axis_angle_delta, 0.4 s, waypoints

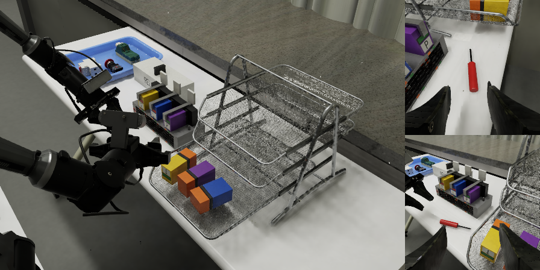R 303 -202 196, 72 62 -30, 66 -75 3, 54. L 360 38 80, 33 -78 -53, -93 -37 -5, 41. Camera 4 -789 704, 49 63 -61, 79 -61 1

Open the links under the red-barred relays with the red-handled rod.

right position: 0.3 -0.3 -0.5; rotation: 0.27 0.76 -0.60 1.8; gripper: 5.4
left position: 0.4 -0.8 -2.7; rotation: -0.85 0.37 0.37 4.5; gripper: 4.1
